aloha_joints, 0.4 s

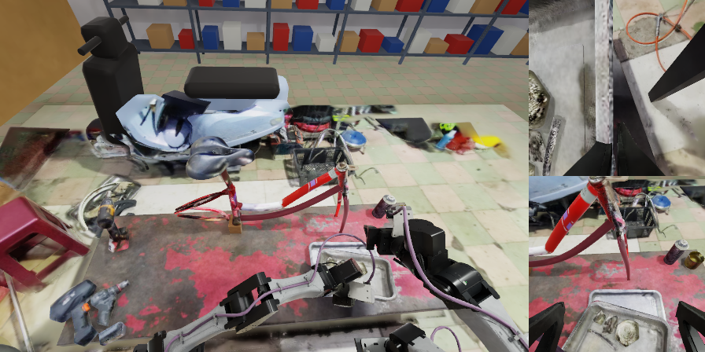R joints 22 52 60 -45 19 12, 277 -299 498, 83 -3 -56, -2 -100 3, 90. L joints -71 152 123 -25 16 30, 164 -269 207, -8 -64 -77, -96 25 -11, 2. Camera -44 80 1101, 66 -4 -75, -3 -100 3
[-1.242, 2.651, 2.154, -0.433, 0.287, 0.528, 0.03, 0.380, 0.899, 1.044, -0.784, 0.340, 0.210, 1.00]

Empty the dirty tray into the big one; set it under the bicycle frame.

[-1.222, 2.781, 2.286, -0.273, 0.624, 0.448, 0.00, 0.380, 0.899, 1.044, -0.784, 0.340, 0.210, 1.00]
